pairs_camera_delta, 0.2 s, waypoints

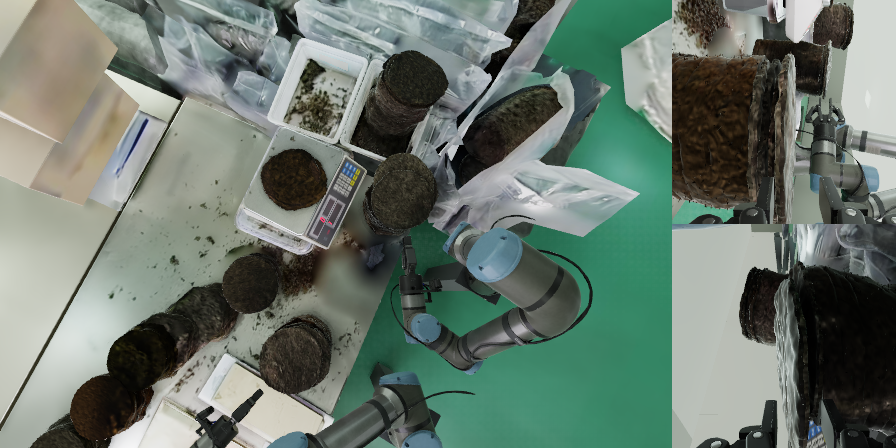R 233 54 1243, -6 -98 19, 3 19 98, 33. L -246 540 1200, 69 -67 26, 6 -31 -95, 33. Camera 1415, 0 -17 -99

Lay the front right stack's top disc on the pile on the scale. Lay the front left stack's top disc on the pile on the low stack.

R: position x=+0 y=+1 z=+5 rotation rx=+1.2 ry=+0.6 rz=-1.0 grip=-1 | L: position x=+0 y=+1 z=+5 rotation rx=+1.5 ry=+0.6 rz=+1.0 grip=-1
